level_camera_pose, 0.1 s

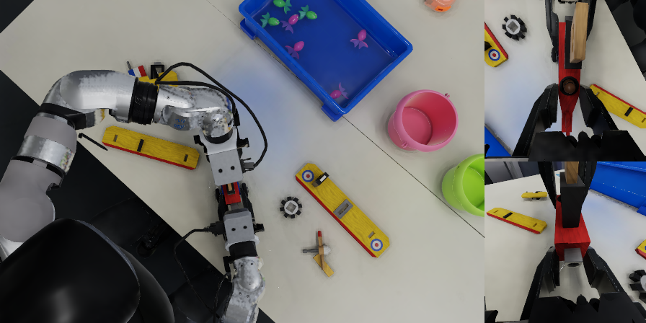R -15 865 43, -20 39 90, 98 0 21, 34. L -28 827 106, 9 92 -37, -98 1 -22, 28. Camera 905, 0 99 13, 100 0 0
R496716261480539590598500521034 L493707277509592463402501478028

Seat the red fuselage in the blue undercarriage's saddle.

R496716261480539590598500521000 L493707277509593463402501478000
